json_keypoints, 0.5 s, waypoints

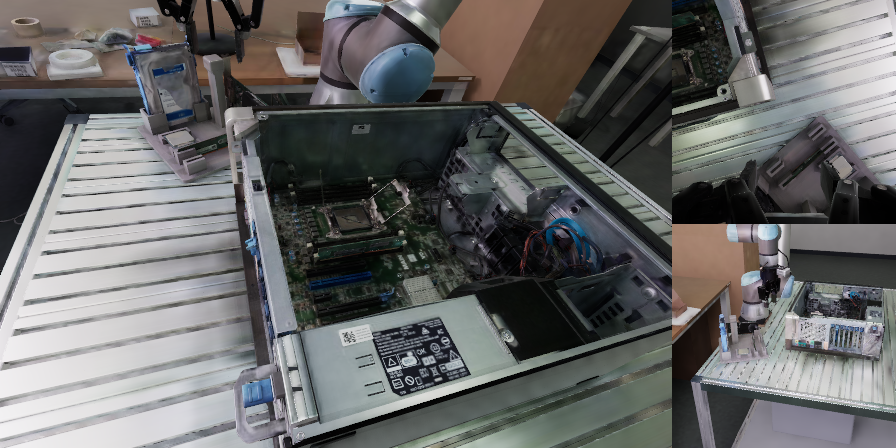R 166 -263 227, 0 0 -100, -28 -96 0, 58. Camera 686 -271 417, -63 29 -72, 29 95 13
{"arm": {"points": [165.3, -263.1, 346.5, 176.8, -225.7, 226.5, 154.7, -300.8, 226.5]}}

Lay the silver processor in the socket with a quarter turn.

{"arm": {"points": [66.0, -348.6, 316.6, 50.5, -313.2, 196.5, 81.6, -384.7, 196.7]}}
